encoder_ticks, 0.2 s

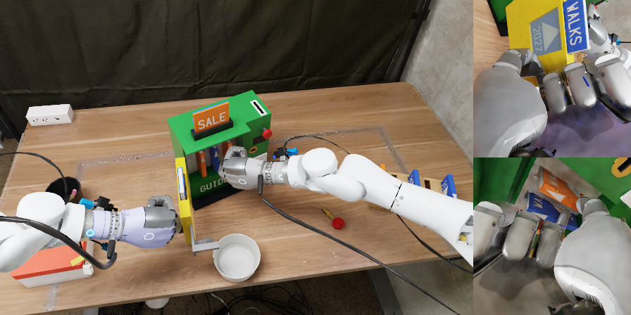R joints -11 -44 -64 -98 -130 18 -16, 637 -4 132, 96 8 -25, 7 -100 -5, 16, tips -60 -147 228, -56 -171 228, -30 -142 132, -9 -145 129, 10 -152 121. L joints -67 74 160 -109 109 12 45, 479 175 163, 83 -28 -48, -31 -95 1, 0, tips -47 170 207, -49 176 211, -24 157 120, -4 160 116, 15 165 107. Camera 35 94 876, 62 -11 -77, -18 -98 0
1918,1551,1315,928,565,2247,1868,16,-60,-147,228,-56,-171,228,-30,-142,132,-9,-145,129,10,-152,121,1290,2884,3870,812,3294,2181,2563,0,-47,170,207,-49,176,211,-24,157,120,-4,160,116,15,165,107

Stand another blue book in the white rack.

1927,1569,1314,956,562,2246,1857,18,-60,-147,228,-56,-170,228,-30,-142,132,-9,-145,129,10,-152,121,1290,2885,3874,814,3294,2176,2563,0,-47,169,208,-49,176,211,-24,157,120,-4,160,116,15,166,107
